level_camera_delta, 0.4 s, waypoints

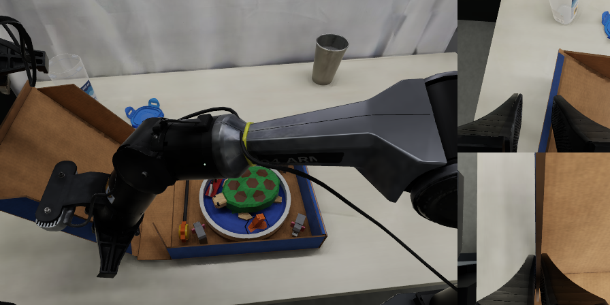R -193 416 182, -51 86 -1, -5 -1 100, 2. L -329 239 318, -35 85 40, 93 27 24, 25. Camera 548, -1 78 63, 100 2 0

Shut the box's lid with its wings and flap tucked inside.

R529490504498499527498 L484500501507473470495
